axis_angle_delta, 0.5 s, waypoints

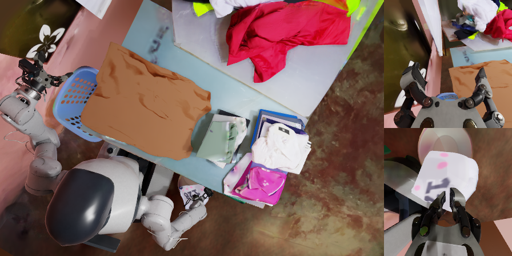R -132 -499 -291, -4 -4 -100, -56 -83 6, 9. L 454 339 380, 92 -27 -27, -28 -96 -1, 121. Camera 489 -197 1419, -10 -5 -99, 35 -94 2

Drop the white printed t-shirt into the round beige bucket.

right position: 0.3 -0.3 -1.6; rotation: -1.00 0.08 0.04 1.0; gripper: 0.0
